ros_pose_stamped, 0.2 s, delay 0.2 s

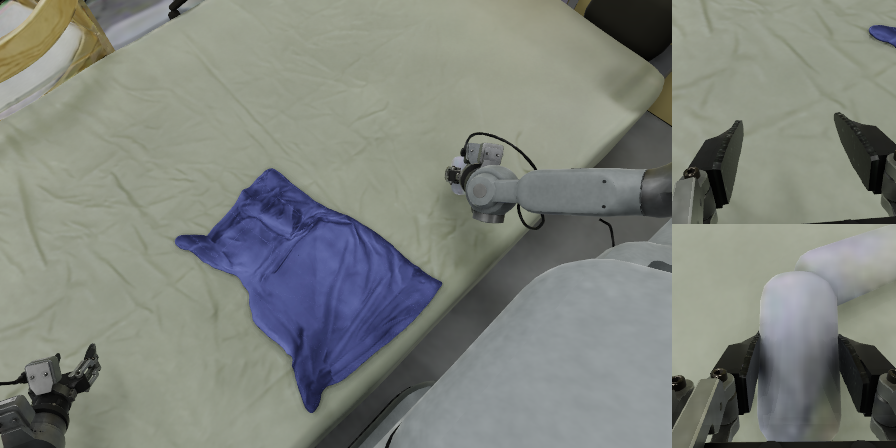R 357 -575 76, 37 -44 -82, -76 -65 0, 48. L 570 319 170, 67 -31 -67, -43 -90 -1, 60. Camera 118 65 1093, 31 -29 -91, -68 -73 0
right_pose: {position: {x: 0.3566, y: -0.5753, z: 0.0763}, orientation: {x: 0.865, y: -0.400, z: 0.275, w: 0.128}}
right_gripper: {position: 0.0478}
left_pose: {position: {x: 0.5700, y: 0.3189, z: 0.1703}, orientation: {x: 0.892, y: -0.202, z: 0.396, w: 0.086}}
left_gripper: {position: 0.0598}

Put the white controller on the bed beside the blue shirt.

right_pose: {position: {x: 0.3612, y: -0.5098, z: 0.0792}, orientation: {x: 0.899, y: -0.321, z: 0.281, w: 0.101}}
right_gripper: {position: 0.0028}
left_pose: {position: {x: 0.5700, y: 0.3188, z: 0.1703}, orientation: {x: 0.892, y: -0.202, z: 0.395, w: 0.086}}
left_gripper: {position: 0.0605}
